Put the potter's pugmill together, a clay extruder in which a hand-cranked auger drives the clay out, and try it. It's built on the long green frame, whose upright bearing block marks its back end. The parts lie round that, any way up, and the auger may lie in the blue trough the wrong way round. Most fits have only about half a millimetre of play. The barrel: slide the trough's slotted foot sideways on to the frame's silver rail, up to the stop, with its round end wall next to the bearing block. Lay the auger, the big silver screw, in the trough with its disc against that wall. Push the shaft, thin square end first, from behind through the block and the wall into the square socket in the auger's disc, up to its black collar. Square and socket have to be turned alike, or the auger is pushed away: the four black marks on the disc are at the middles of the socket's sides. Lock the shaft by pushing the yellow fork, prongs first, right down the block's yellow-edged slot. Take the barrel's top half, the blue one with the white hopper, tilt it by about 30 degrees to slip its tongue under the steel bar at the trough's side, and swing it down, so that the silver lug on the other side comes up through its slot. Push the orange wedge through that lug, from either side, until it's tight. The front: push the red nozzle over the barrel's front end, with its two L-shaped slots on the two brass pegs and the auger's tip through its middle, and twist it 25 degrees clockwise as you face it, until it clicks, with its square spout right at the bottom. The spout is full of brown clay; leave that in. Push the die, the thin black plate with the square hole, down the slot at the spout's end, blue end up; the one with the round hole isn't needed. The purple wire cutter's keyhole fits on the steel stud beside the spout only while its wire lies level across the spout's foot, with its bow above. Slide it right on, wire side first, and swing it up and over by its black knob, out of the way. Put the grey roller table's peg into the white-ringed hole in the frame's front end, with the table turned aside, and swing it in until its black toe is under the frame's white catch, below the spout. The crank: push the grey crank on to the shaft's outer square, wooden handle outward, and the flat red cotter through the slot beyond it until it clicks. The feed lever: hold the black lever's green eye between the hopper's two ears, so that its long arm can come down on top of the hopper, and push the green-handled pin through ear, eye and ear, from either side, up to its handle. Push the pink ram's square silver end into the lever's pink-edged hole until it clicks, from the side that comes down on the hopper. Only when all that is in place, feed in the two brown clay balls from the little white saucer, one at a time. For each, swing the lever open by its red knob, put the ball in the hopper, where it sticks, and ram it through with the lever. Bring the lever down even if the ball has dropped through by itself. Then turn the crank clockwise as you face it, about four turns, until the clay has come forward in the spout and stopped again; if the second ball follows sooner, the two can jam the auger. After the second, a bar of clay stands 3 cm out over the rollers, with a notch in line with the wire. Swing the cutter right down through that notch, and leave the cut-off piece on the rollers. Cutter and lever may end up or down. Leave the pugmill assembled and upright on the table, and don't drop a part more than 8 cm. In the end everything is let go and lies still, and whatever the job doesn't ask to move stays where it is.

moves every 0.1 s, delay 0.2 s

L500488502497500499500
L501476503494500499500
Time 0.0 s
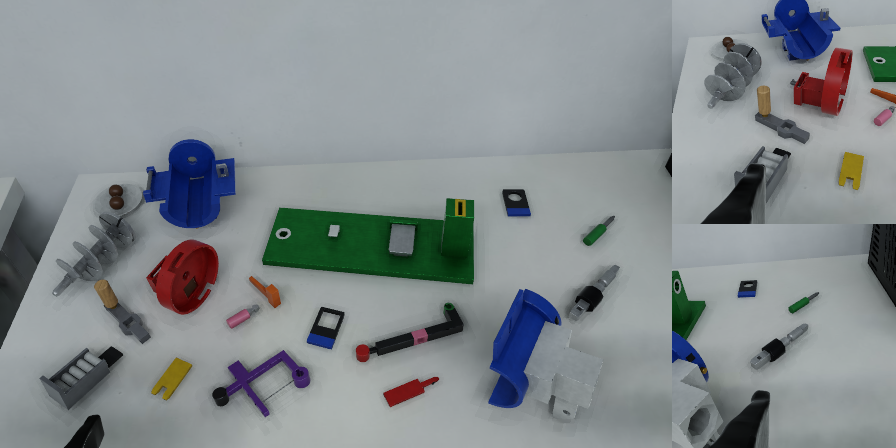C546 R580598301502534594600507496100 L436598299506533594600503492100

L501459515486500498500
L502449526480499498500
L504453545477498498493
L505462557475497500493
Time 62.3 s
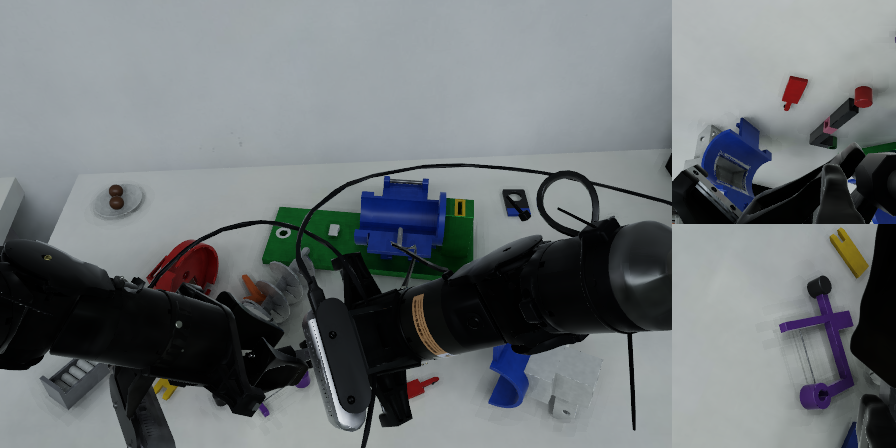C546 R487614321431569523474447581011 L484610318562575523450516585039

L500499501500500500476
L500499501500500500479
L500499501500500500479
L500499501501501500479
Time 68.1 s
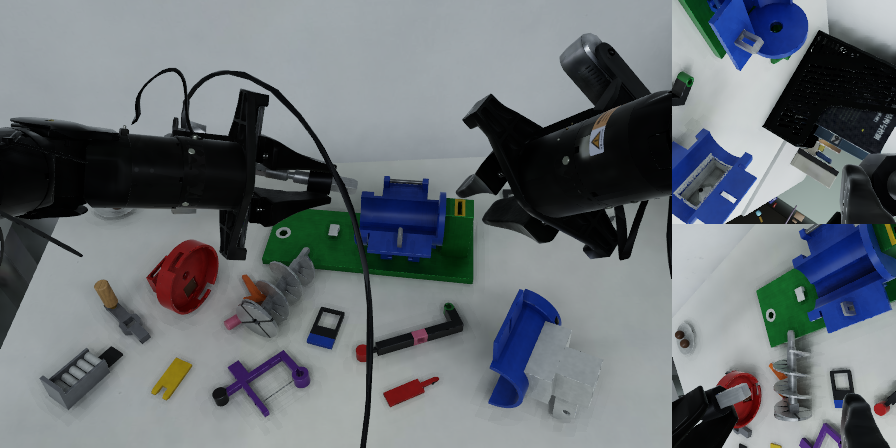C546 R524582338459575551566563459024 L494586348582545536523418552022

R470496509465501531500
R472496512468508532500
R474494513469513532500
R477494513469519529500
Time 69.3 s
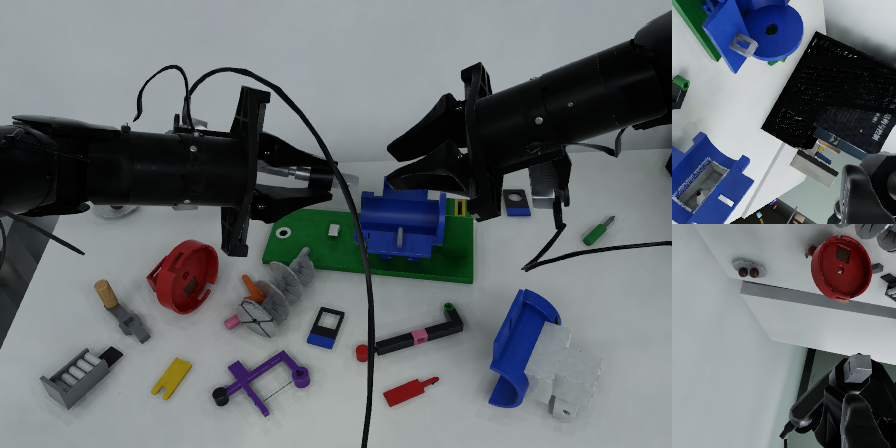C546 R507581347417552519491521403024 L494585349582545536523417551022

R496502500
R496502500
R497502500
R497501500
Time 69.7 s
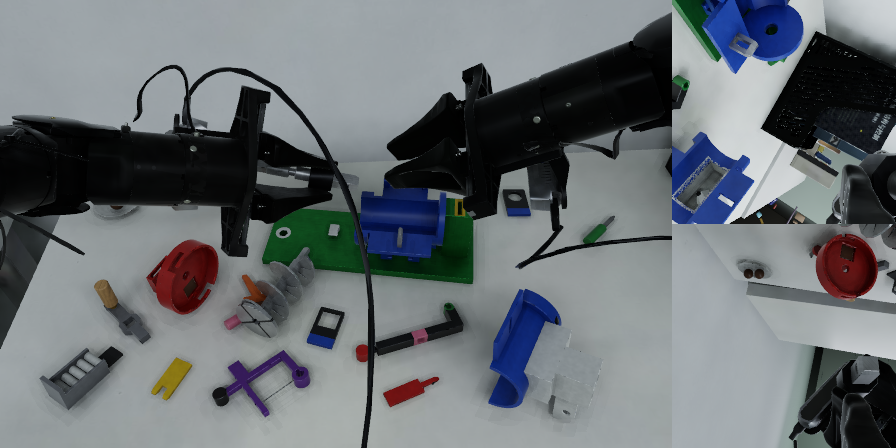C546 R507581348416551520488520403024 L494585349582545536523417551022

R498500499
R498500499
hold
hold
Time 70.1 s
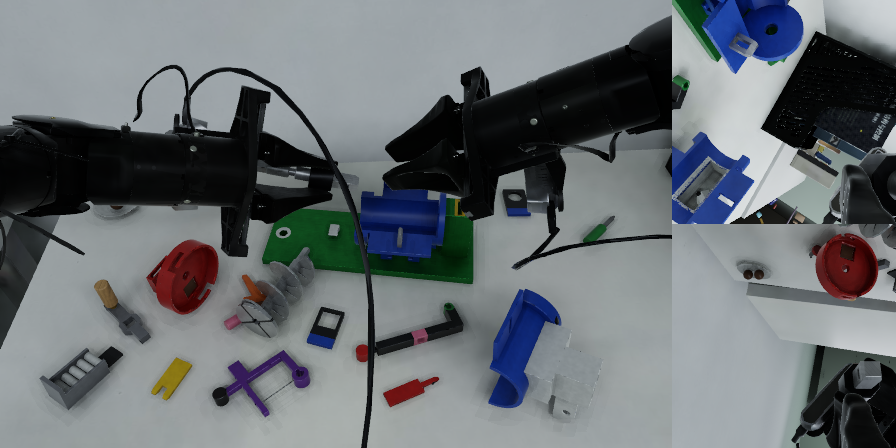C546 R507582348416551520488518402024 L494585349582545536523417551022

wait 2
R492502500501499499500
R485505500
R485504501
R487504505
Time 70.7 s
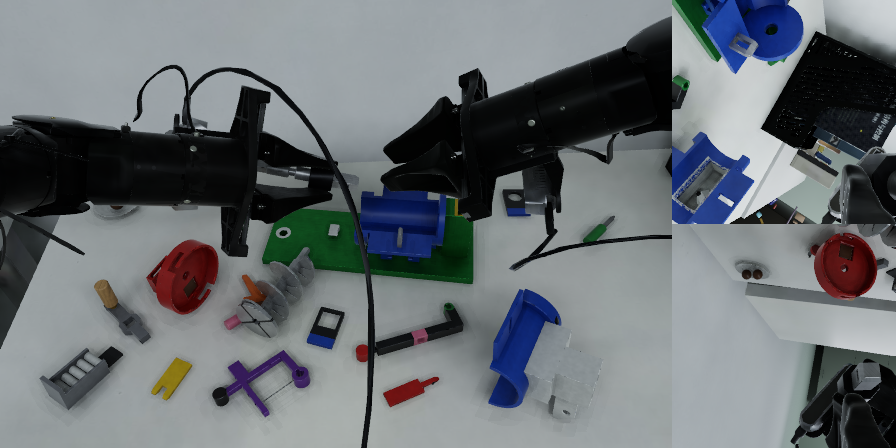C546 R506582348416551519488518402024 L494585349582545536523417551022

R489503507
R490503508
R491503507
R493501506
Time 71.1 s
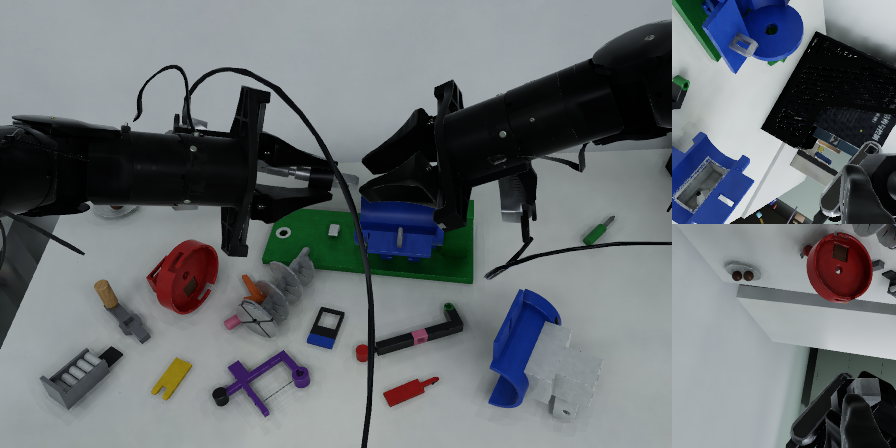C546 R501585347416551518490517402024 L494585349582545536523417551022

R494501506
R494501506
R493501506
R494500506
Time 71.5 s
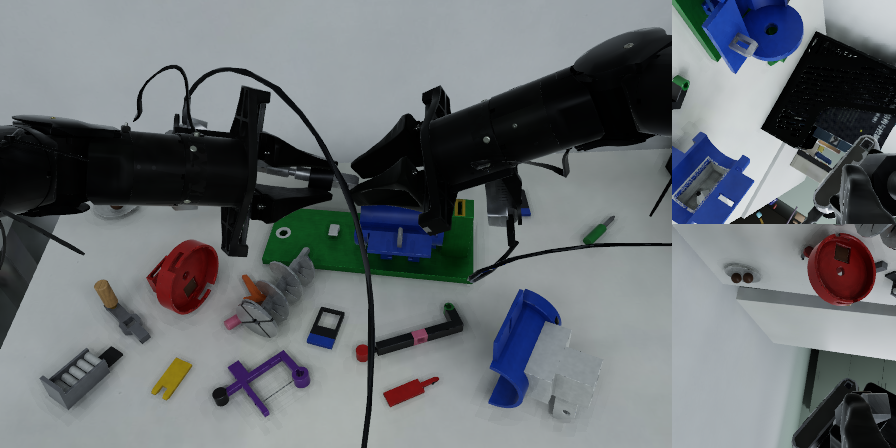C546 R499586348416551518489517402024 L494585349582545536523417551022

R496499505
R498498505
R499498504
R500497504
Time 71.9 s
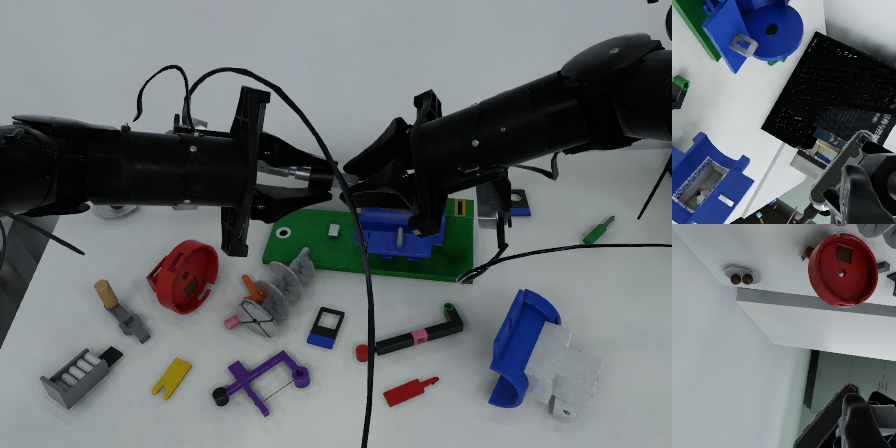C546 R497587348416552518489516402024 L494585349582545536523417551022

R500497504
R500497504
R500498503
R500498502
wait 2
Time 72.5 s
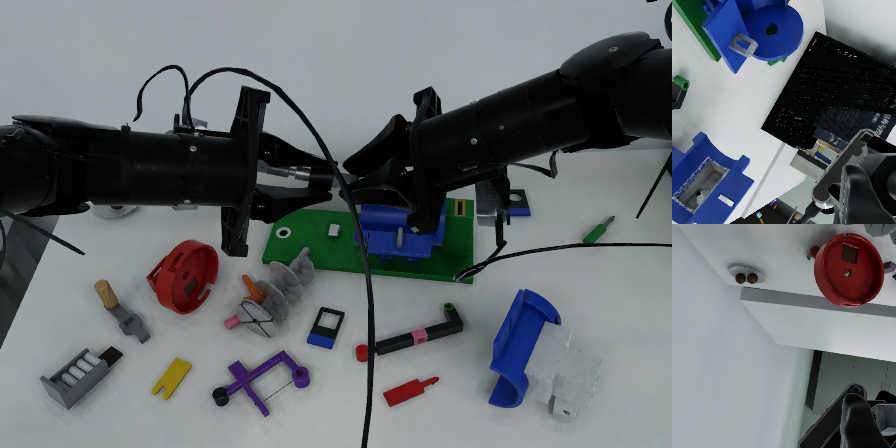C546 R497587349416551519488518402024 L494585349582545536523417551022

R500499500501500500476
R500500500500500500476
R500500500500500500489
R500500500500500500490
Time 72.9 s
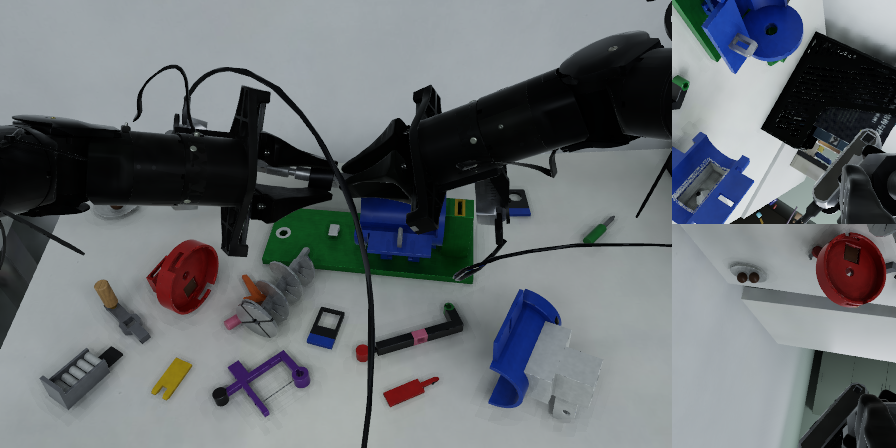C546 R497587350416551520488518402011 L494585349582545536523417551022

R500500500500500500490
R500500500500500500490
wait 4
L500500499500500500515
L500500499500500500515
L500500500500500500513
hold
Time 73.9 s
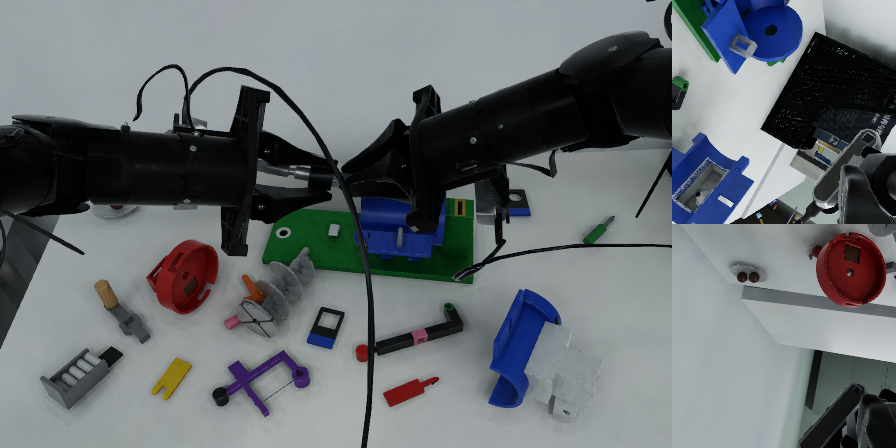C546 R497587350416551520488519402010 L494585349582545536523417551029

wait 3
L494497497
L490495495
L488493493
L490496493
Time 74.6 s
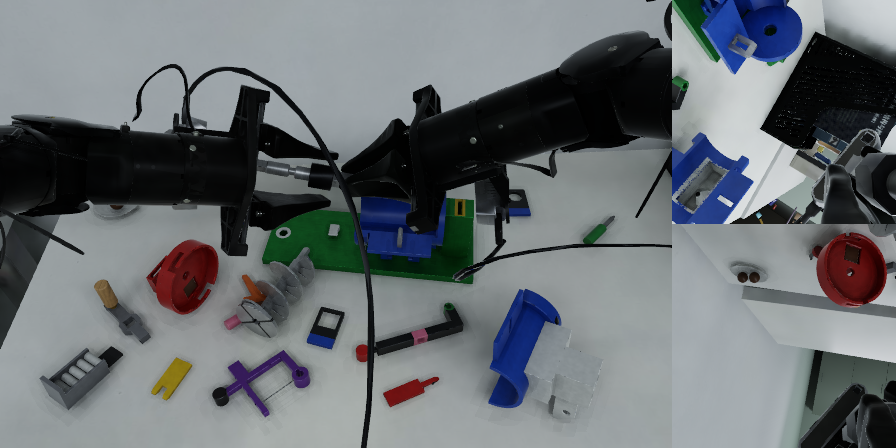C546 R497587350416551520488519402010 L494585349582545537523417551036

L492499492
L492500491
L492499491
L492499491
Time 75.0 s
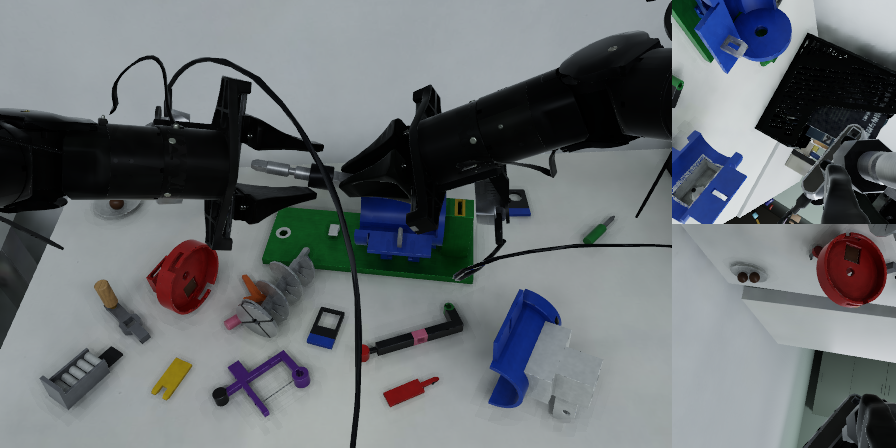C546 R497587350416551520488519402010 L491582349582544537522416550036

L492499491
L492499492
L494501493
L497502494
